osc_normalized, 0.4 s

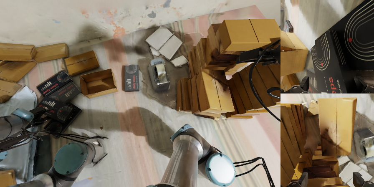R 372 -362 397, 44 2 -90, 1 100 3, 87. L 208 569 62, 59 -47 -66, -45 48 -75, 87. Camera 81 2 761, 37 5 -93, 7 -100 -3

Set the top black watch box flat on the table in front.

[0.000, 0.000, 0.000, 0.000, 0.000, 0.000, -0.99, 0.017, -0.025, 0.120, -0.002, 0.002, 0.002, -0.81]
